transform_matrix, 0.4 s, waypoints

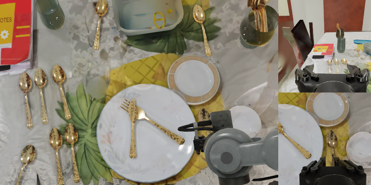R 277 -239 44, 24 -6 -97, -14 -99 2, 20. L 300 219 158, 95 -14 -27, -15 -99 -1, 89. Camera 155 -22 1174, 25 -8 -97, -29 -96 0
right matrix: 0.960 -0.144 0.241 0.277 -0.134 -0.989 -0.057 -0.239 0.247 0.023 -0.969 0.044; gripper: 0.020
left matrix: 0.263 -0.151 0.953 0.300 -0.048 -0.989 -0.143 0.219 0.964 -0.008 -0.267 0.158; gripper: 0.089

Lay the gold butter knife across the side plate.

right matrix: 0.951 -0.237 0.200 0.328 -0.231 -0.971 -0.054 -0.131 0.207 0.006 -0.978 0.056; gripper: 0.022
